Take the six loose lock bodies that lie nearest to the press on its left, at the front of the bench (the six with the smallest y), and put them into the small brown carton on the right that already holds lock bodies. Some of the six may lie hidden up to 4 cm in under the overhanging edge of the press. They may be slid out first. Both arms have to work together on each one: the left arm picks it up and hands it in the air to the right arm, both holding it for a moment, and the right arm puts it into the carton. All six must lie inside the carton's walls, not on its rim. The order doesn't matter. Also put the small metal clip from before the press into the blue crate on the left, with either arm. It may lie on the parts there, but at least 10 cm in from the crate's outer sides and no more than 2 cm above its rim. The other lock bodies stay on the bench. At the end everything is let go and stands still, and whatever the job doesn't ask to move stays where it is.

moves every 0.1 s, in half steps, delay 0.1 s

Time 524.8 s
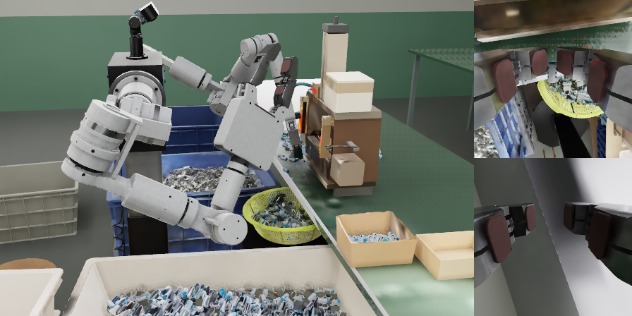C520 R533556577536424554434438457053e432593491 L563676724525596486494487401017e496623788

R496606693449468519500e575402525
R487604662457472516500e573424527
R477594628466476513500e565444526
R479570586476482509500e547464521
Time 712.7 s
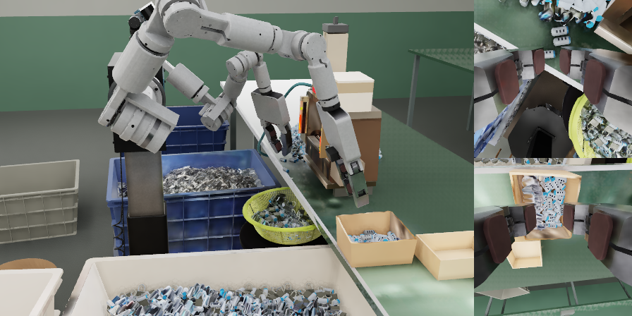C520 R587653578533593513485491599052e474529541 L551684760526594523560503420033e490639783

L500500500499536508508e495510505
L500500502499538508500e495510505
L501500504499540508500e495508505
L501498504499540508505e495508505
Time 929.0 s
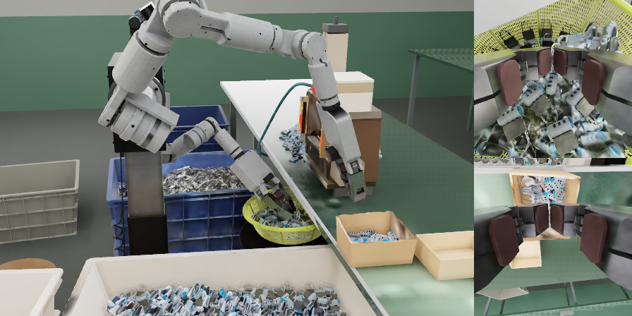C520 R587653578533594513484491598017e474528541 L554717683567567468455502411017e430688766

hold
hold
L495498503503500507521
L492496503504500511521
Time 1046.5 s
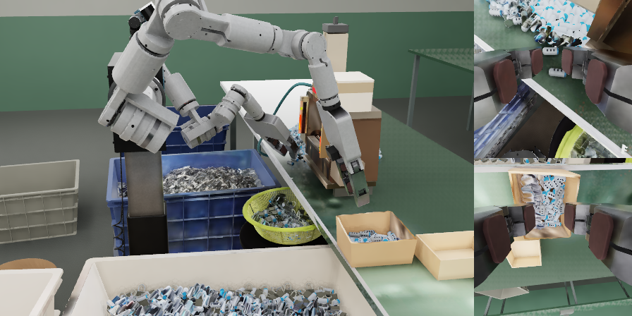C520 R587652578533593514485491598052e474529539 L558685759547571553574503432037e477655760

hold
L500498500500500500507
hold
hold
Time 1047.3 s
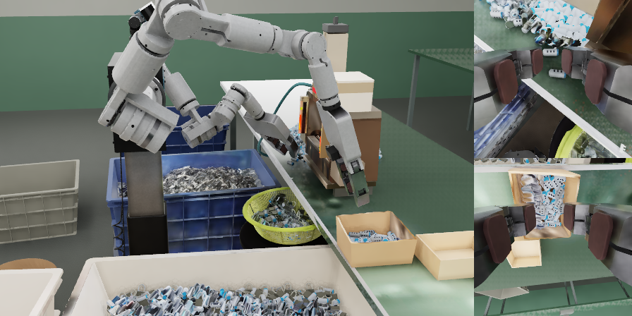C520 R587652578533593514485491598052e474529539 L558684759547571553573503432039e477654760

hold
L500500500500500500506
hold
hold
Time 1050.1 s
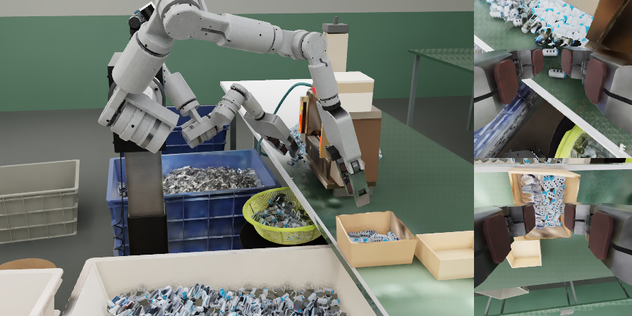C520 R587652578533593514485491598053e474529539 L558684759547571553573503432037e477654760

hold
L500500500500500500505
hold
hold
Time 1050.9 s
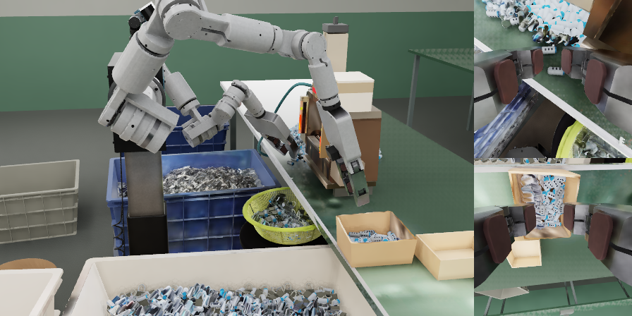C520 R587652578533593514485491598051e474529539 L558684758545574550569506428036e478653761

L502490498494534529500e526474528
L503478494490542527505e527472534
L503470490490546525500e527468534
L502462486491548521500e526466532
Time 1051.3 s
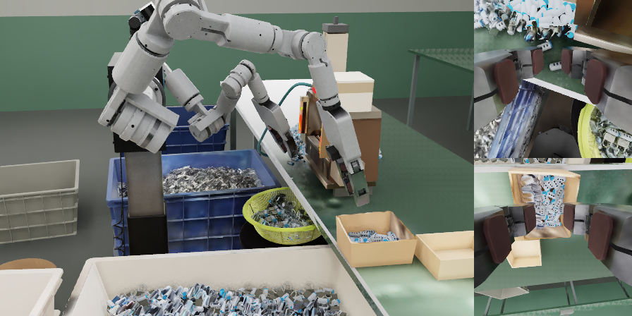C520 R587652578533593514485491598052e474529539 L558682756540585534543515411036e484647766

L504454484490546515500e524468530
L502456486491540509506e519472525
L502460488493532503500e513478520
L501474494498520502500e508486513
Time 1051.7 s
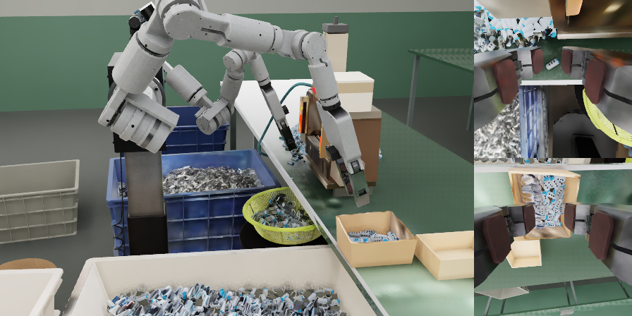C520 R587652578533593514485491598053e474529539 L558674753539591515511512401036e488642772

L500490498500508502505e503492505
hold
hold
hold
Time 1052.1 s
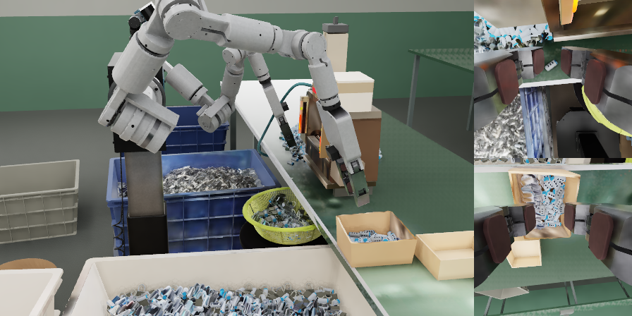C520 R587652578533593514485491598052e474529539 L558671753539591512506511401034e489640773

L500498500500500500508
hold
hold
hold
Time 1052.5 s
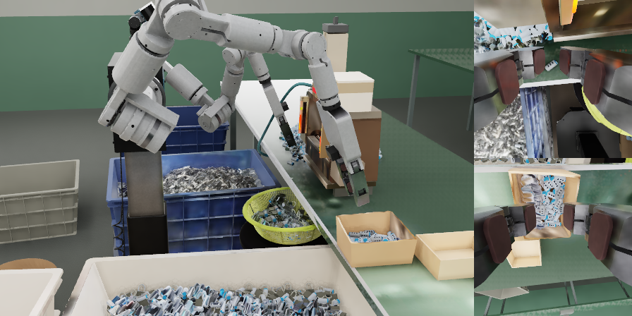C520 R587652578533593514485491598052e474529539 L558671753539591512505511401034e489640773

L500500500500500500505
hold
hold
L500500498500500500507
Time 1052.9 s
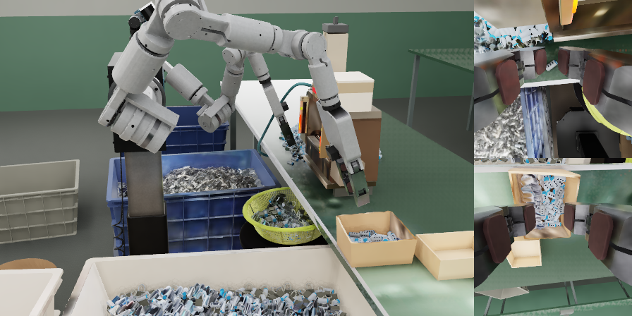C520 R587652578533593514485491598053e474529539 L558671753539591512505511401034e489640773

hold
hold
hold
L500500500500500500506
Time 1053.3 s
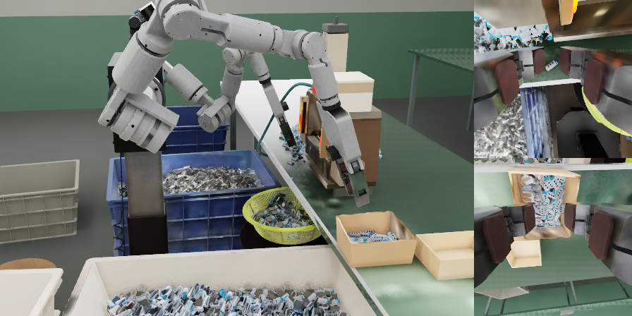C520 R587652578533593514485491598052e474529539 L558671753539591512505511401037e489640773

hold
hold
hold
L500500500500500500506
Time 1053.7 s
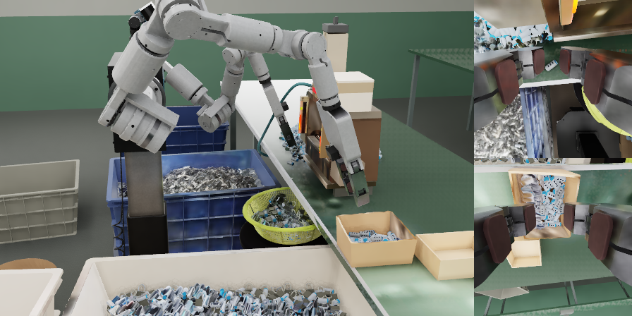C520 R587652578533593514485491598051e474529539 L558671753539591512505511401038e489640773

hold
hold
L500500500500500500505
hold
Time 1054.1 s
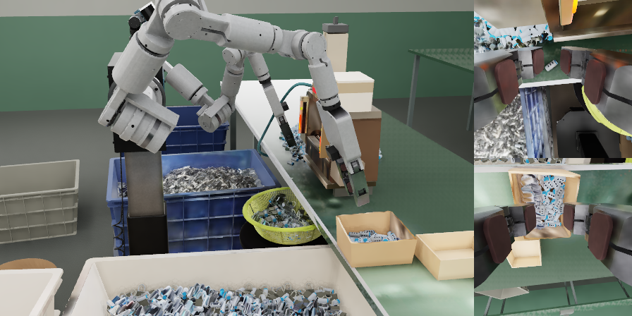C520 R587652578533593514485491598052e474529539 L558671753539591512505511401039e489640773

hold
hold
L500500500500500500505
hold
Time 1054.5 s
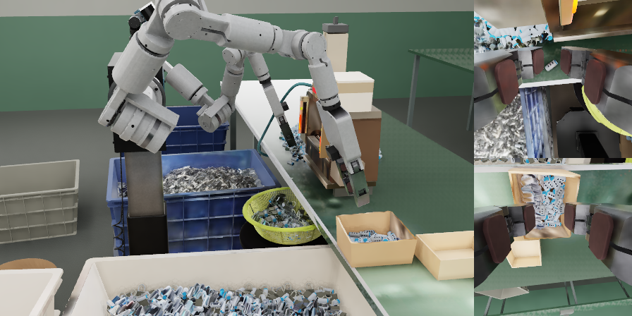C520 R587652578533593514485491598053e474529539 L558671753539591512505511401039e489640773

hold
hold
L500500500500500500505
L500500500500500500505
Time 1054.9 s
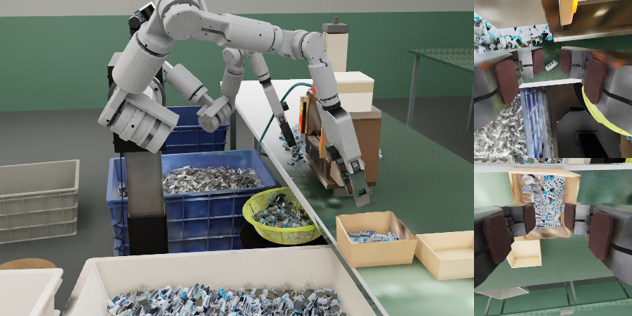C520 R587652578533593514485491598052e474529539 L558671753539591512505511401038e489640773

hold
hold
L500500500500500500507
hold
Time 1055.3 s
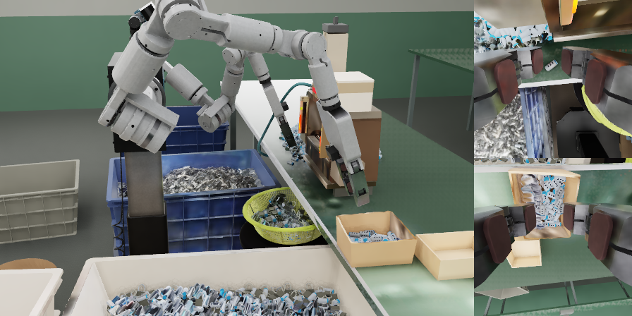C520 R587652578533593514485491598052e474529539 L558671753539591512505511401040e489640773

hold
hold
L500500500500500500509
hold
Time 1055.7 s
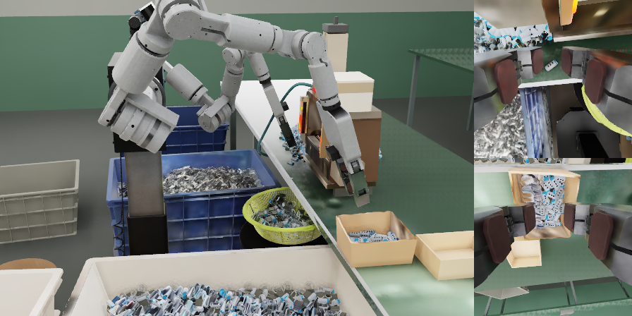C520 R587652578533593514485491598053e474529539 L558671753539591512505511401040e489640773

hold
hold
L500500500500500500508
L500504500500504500500e497504504
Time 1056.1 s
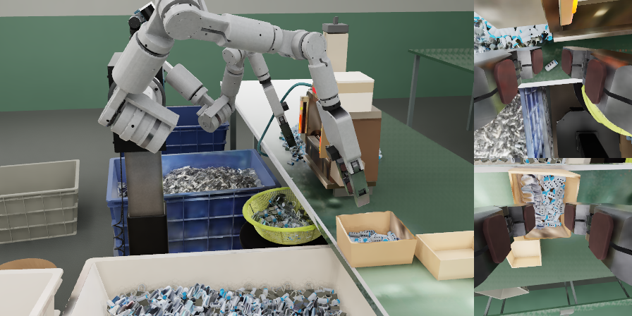C520 R587652578533593514485491598052e474529539 L558671753539591512505511401040e489640774

L502518498497514504500e496512512
L504534499497526510500e493518521
L504544501494536511506e490524527
L504544501493540509500e485528532
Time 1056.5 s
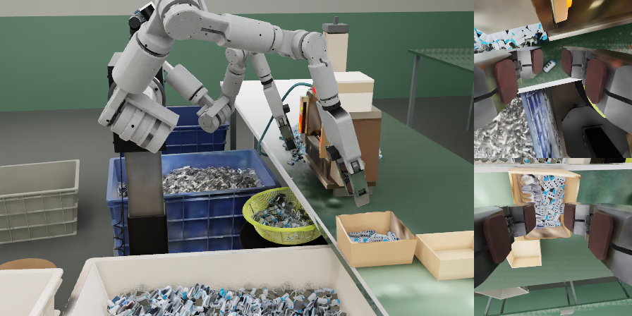C520 R587652578533593514485491598051e474529539 L559675752537593505489510401039e488642776

L506544503493542507500e485530534
L508538503492540503506e483528532
L508532503492534499500e484526528
L506524503494526499500e486520524
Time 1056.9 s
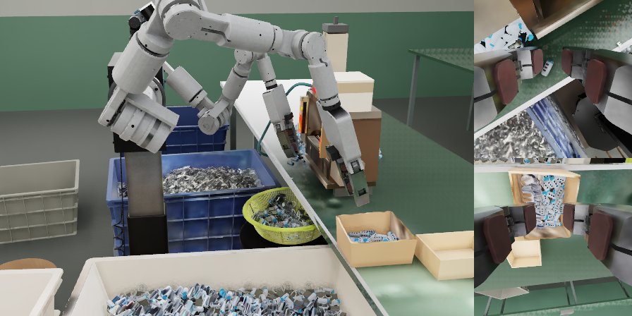C520 R587652578533593514485491598052e474529539 L561683752532594489458503409039e485648783

L503514505496516499500e492512515
L501504504498506500506e497506506
L500500500500500500505
L500500500
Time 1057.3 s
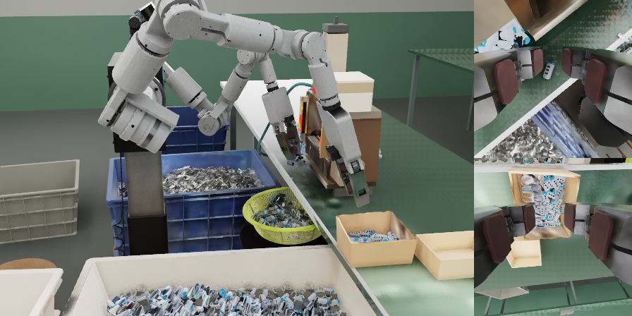C520 R587652578533593514485491598053e474529539 L562686752531593483449501414039e484650786

hold
L500500500500500500508
hold
hold
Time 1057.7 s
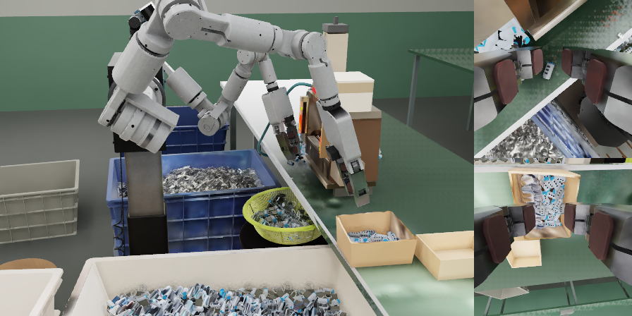C520 R587652578533593514485491598052e474529539 L562686752531593483449501414037e483650786

hold
L500500500500500500506
hold
hold
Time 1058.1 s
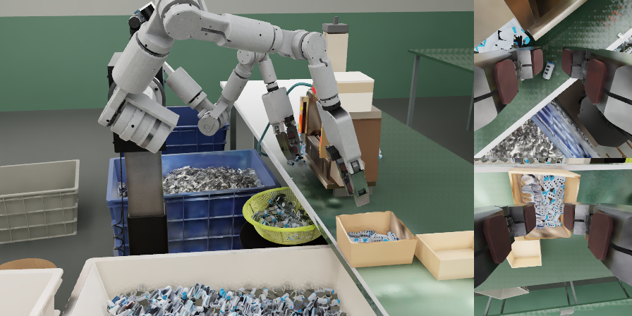C520 R587652578533593514485491598051e474529539 L562686752531593483449501414038e483650786

hold
L500500500500500500508
hold
hold
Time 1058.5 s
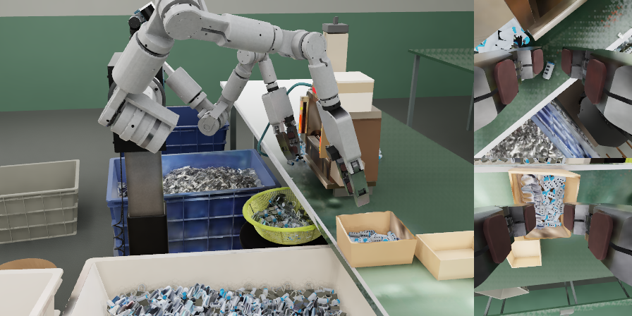C520 R587652578533593514485491598052e474529539 L562686752531593483449501414036e483650786

hold
L500500500500500500509
hold
hold
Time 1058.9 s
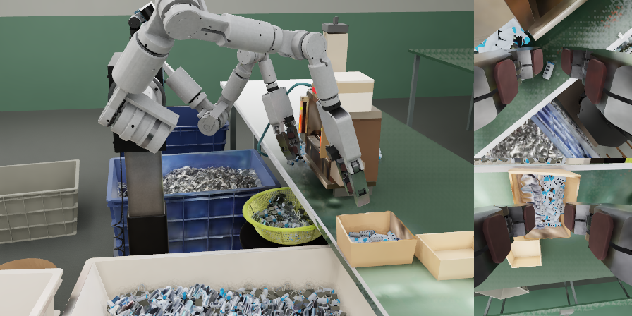C520 R587652578533593514485491598053e474529539 L562686752531593483449501414037e483650786

hold
L500500500500500500506
hold
hold
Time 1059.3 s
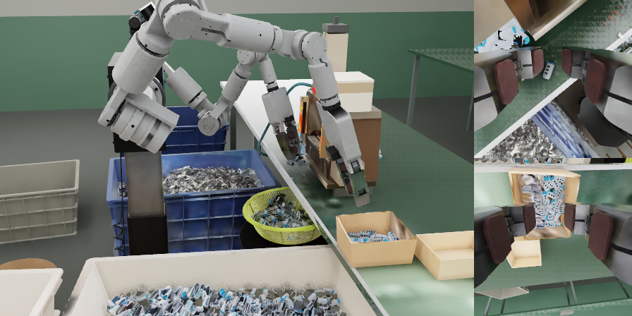C520 R587652578533593514485491598052e474529539 L562686752531593483449501414036e483650786

L500500500500500500505
hold
hold
hold
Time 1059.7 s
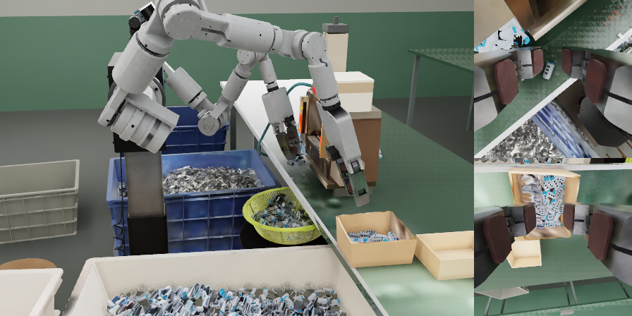C520 R587652578533593514485491598052e474529539 L562686752531593483449501414036e483650786

L500500500500500500505
L500500500500500500506
hold
hold
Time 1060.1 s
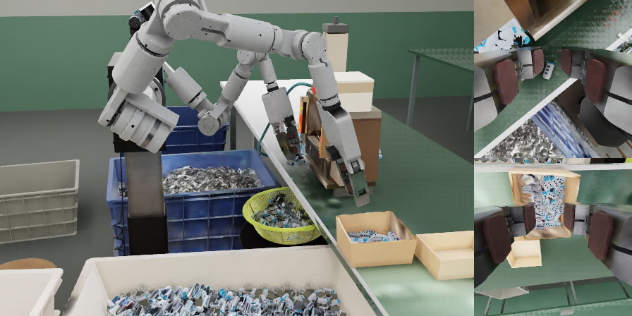C520 R587652578533593514485491598053e474529539 L562686752531593483449501414036e483650786

hold
L500500500500500500505
hold
hold
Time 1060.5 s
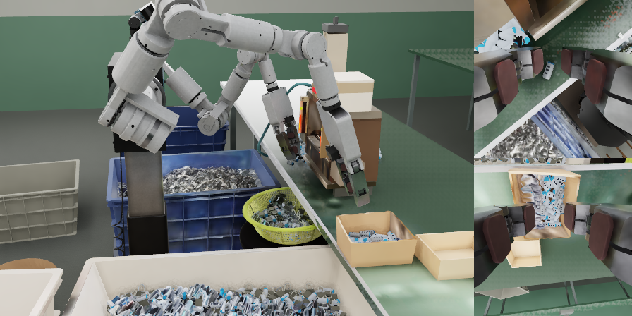C520 R587652578533593514485491598052e474529539 L562686752531593483449501414036e483650786

hold
L500500500500500500506
hold
hold
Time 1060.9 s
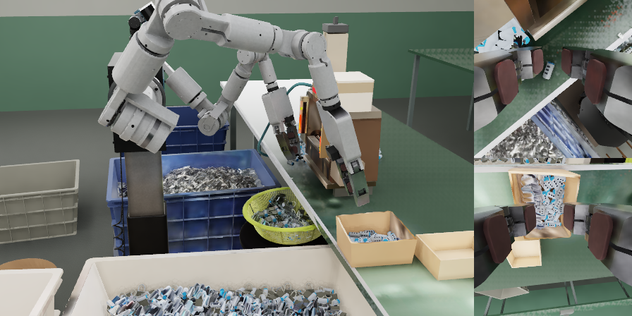C520 R587652578533593514485491598051e474529539 L562686752531593483449501414036e483650786

hold
L500500500500500500505
hold
hold
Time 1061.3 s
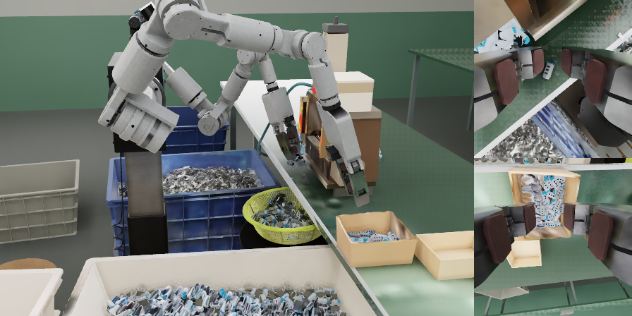C520 R587652578533593514485491598052e474529539 L562686752531593483449501414035e483650786

L500500500500500500506
L500500500500500500505
hold
hold
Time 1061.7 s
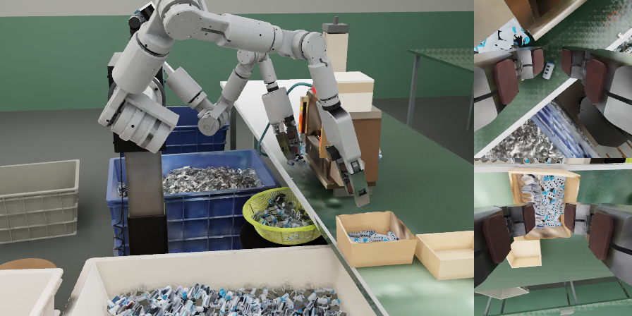C520 R587652578533593514485491598052e474529539 L562686752531593483449501414036e483650786

hold
hold
hold
hold
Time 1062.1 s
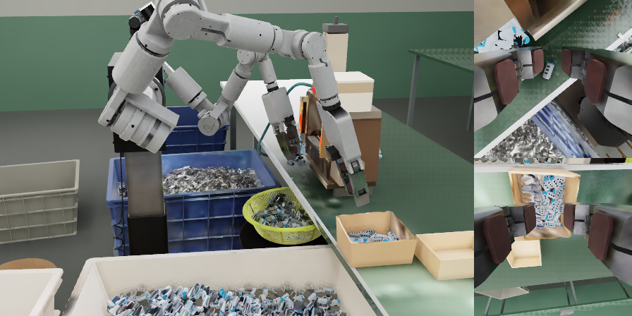C520 R587652578533593514485491598051e474529539 L562686752531593483449501414036e483650786

L500500500500500500505
L500500500500500500505
hold
hold
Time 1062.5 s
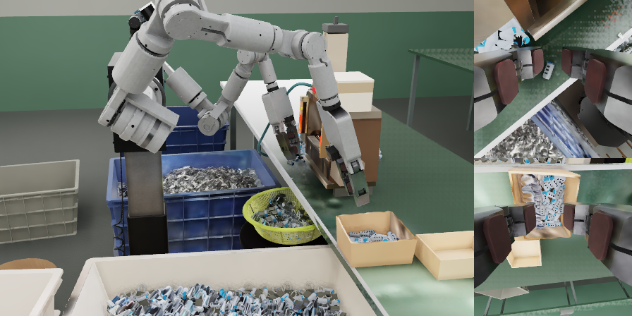C520 R587652578533593514485491598052e474529539 L562686752531593483449501414036e483650786

L500500500500500500505
L500500500500500500506
hold
hold
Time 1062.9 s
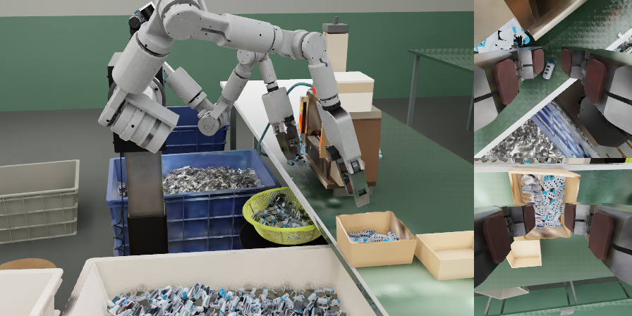C520 R587652578533593514485491598053e474529539 L562686752531593483449501414035e483650786

L497510506500500500506
L495520509
L495520507
L497518504e492510525
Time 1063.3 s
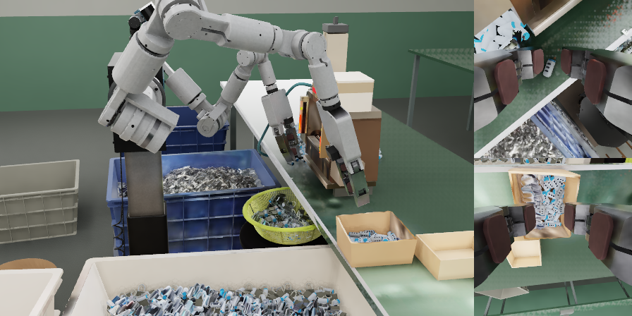C520 R587652578533593514485491598052e474529539 L561688753531593483450501414035e482652787

L502518502500500500506e494508529
L501516504
L500512502
L500508500500500500493
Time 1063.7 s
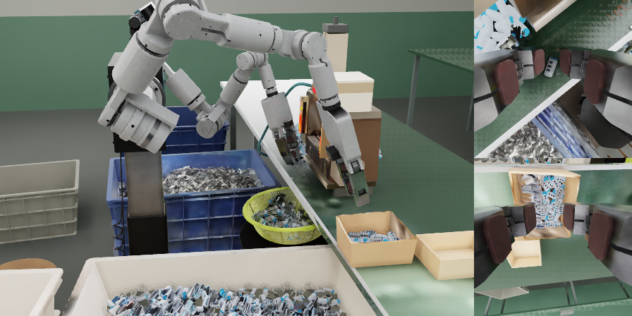C520 R587652578533593514485491598052e474529539 L561692754531593483449501414033e481654790

L500506500
L500504500500500500496e500500516
L500504500500500500488e499498518
L499504504
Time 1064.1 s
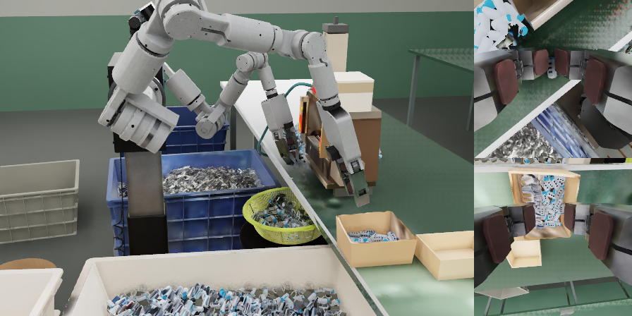C520 R587652578533593514485491598053e474529539 L561693753531593483449501414017e480654792

hold
L500502500
L500504500
L500506500
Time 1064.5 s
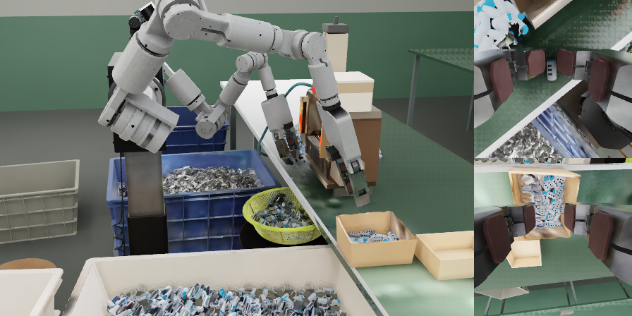C520 R587652578533593514485491598052e474529539 L561693754531593483449501414015e480654793

L500506500
L500506500
L500506500e498500514
L500504500e500500514
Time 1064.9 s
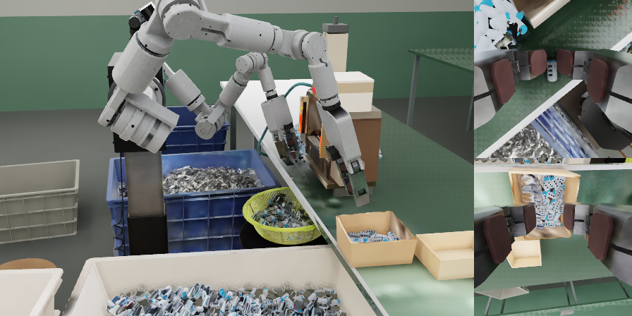C520 R587652578533593514485491598052e474529539 L561694753532593483449501414017e480655793

L502502502
hold
hold
L498494500
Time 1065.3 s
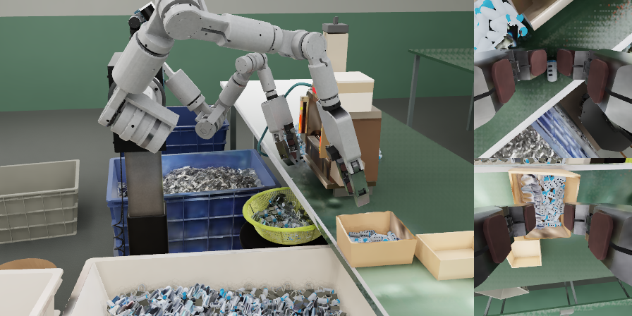C520 R587652578533593514485491598053e474529539 L562694753532593482449501414017e480655795

L498488500
L500480500
L500472500
L500470500
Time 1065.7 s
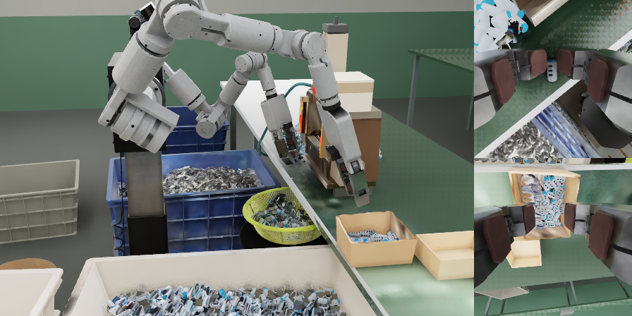C520 R587652578533593514485491598052e474529539 L560693754531594483449502414017e481654795

L498470500
L498472500
L500470498
L500478498
